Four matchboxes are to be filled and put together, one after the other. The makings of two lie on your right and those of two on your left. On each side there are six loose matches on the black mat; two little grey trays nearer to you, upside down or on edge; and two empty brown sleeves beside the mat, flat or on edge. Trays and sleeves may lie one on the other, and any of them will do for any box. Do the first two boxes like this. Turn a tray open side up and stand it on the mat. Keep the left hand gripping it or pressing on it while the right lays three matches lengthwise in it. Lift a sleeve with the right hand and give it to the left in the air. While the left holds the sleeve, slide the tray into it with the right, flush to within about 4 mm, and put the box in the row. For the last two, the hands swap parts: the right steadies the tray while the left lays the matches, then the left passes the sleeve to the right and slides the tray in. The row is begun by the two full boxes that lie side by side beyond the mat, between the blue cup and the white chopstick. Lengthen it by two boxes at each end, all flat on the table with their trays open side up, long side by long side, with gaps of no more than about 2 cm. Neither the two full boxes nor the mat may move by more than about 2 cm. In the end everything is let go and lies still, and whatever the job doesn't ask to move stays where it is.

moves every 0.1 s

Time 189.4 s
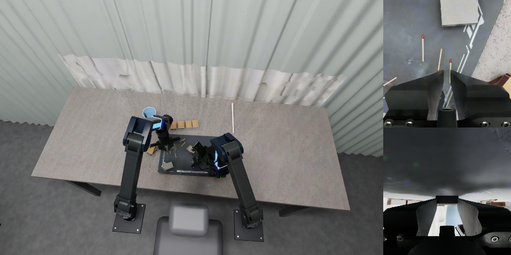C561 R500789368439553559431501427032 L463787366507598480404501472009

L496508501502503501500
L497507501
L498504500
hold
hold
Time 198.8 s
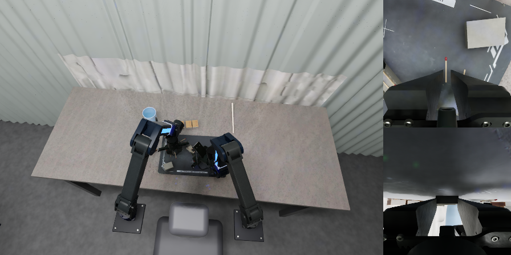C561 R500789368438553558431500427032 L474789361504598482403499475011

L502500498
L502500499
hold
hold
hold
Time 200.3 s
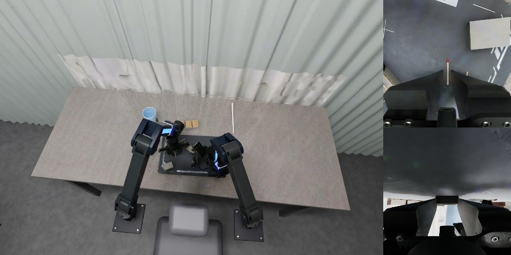C561 R500789368438553558431500427032 L475790361505598482403500475009

R500502500 L500501500499500500495
R500502500 L498499499500500500494
R500502501 L496497499
R500502500 L498490499499498501500
R500502500 L501483500498496500500
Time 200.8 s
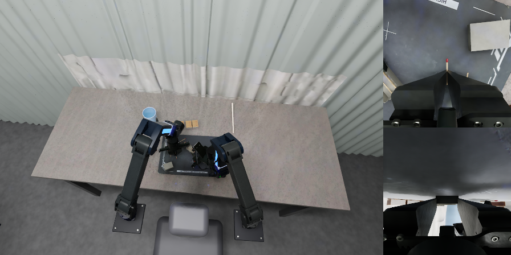C561 R500789368438553558431500427032 L476789360505598481403500475001

R500502500 L510480504496491498500
R500502500 L519480506495486496500
R500502500 L526486506493482495500
R500502500 L529491504491481495500
R500502500 L530495505490480495500
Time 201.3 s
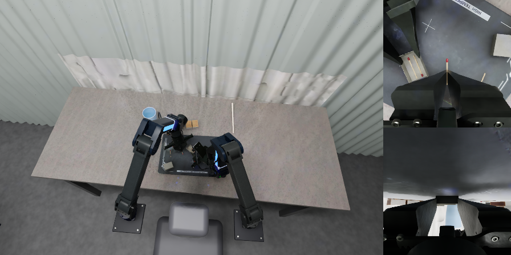C561 R500789368438553558431500427032 L485783364516596476412503453001

R500502500 L530497506490479495500
R500502500 L528500507491480496500
R500502501 L524501506491483496500
R500502501 L517500504494488497500
R500502500 L512503503495490498500
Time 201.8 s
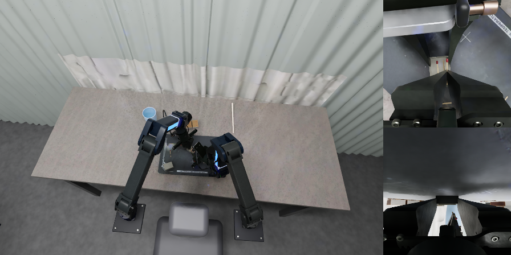C561 R500789368438553558432500427032 L496783368528592471426502433001

R500502500 L510505504495491498500
R500502500 L507504502496493498500
R500502500 L503504501497496499500
R500502500 L500506502
R500502500 L499506501
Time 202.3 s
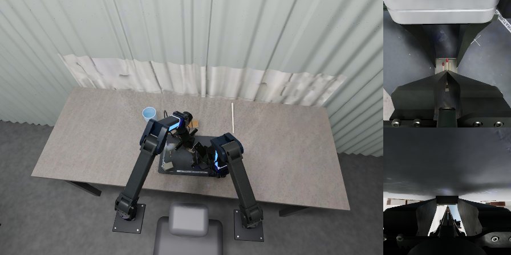C561 R500789368438553558432500427032 L498786369531590470431500428001

R500502500 L498505502
R500502500 L498504504
R500502500 L498503503
R500502500 L498502502
R500502500 L498501503
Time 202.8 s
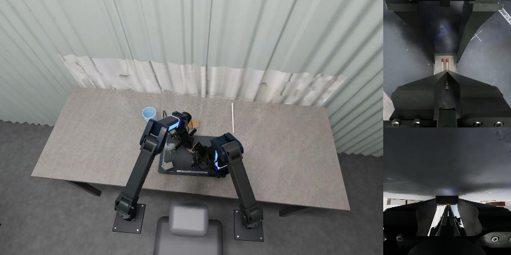C561 R500789368438553558432500427032 L497788370531590470431499427001

R500502500 L499500502
R500502500
R500502500
R500502500
R500502500
R500502500
R500502500
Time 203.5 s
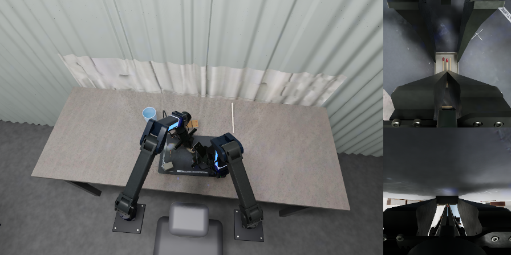C561 R500789368438553558432500427032 L497788370532590470431500427001

R500502500
R500502500
R500502500
R500502500
R500502500
R500502500
R500502500 L500499500500499500514
R500502500 L500499500500499500511
R500502500 L499492500501500500506
R500502500 L499485501501502500500
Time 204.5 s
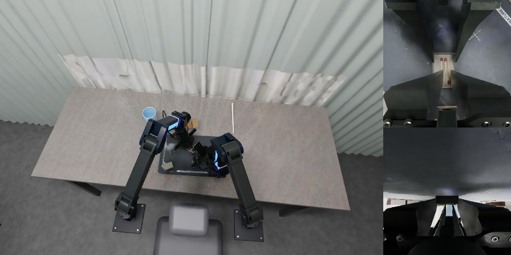C561 R500789368438553558432500427032 L496787370532590469431499427011

R500502500 L492479501503506501500
R500502500 L484477500505511501500
R500502500 L474480499507515502500
R500502500 L467484500508518503500
R500502500 L463489499509520504500
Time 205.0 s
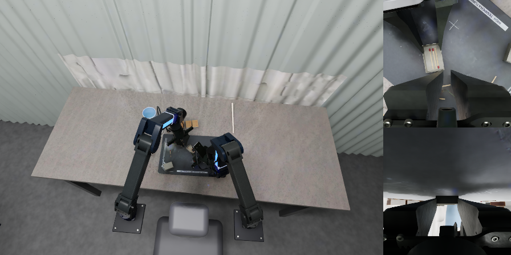C561 R500789368438553558432500427032 L488779370526592471420503440011

R500502500 L463491499509521503500
R500502500 L463493501509521503500
R500502500 L464494502510521502500
R500502500 L463496502510521502500
R500502500 L463496503510521502500
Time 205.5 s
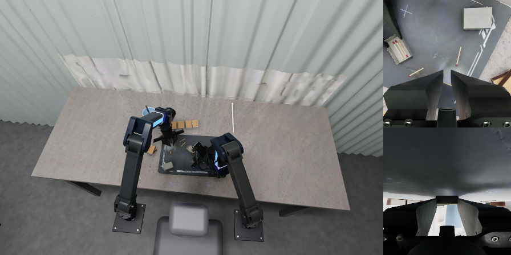C561 R500789368438553558432500427032 L471776369514596477406506467011

R500502500 L464497503510521503500
R500502500 L464498503511521503500
R500502500 L464500504511521503500
R500502500 L465501505510521502500
R500502500 L478500505507514501500
